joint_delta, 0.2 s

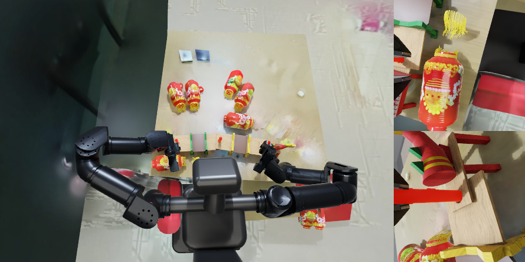R joints 106 -94 -44 -133 88 33 63, 319 -392 189, 62 -35 -70, 51 86 1, 19. L joints -114 57 -142 -139 -17 2 -60, 270 186 240, 0 0 -100, -18 98 0, 25. Camera 32 51 1326, 32 0 -95, -3 -100 -1

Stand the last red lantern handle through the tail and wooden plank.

R518473510521509526498481 L500500500500500500500501
